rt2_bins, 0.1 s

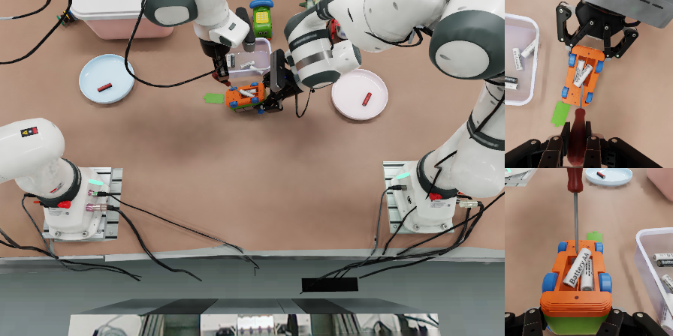R 284 -32 47, 2 72 -69, 100 -3 0, 61. L 288 68 182, -11 -4 -99, -97 -22 12, 23. Camera -242 -14 1030, 28 0 -96, -2 -100 -1

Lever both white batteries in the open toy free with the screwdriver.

0 128 128 128 128 128 128 194 127 133 131 123 128 128 254
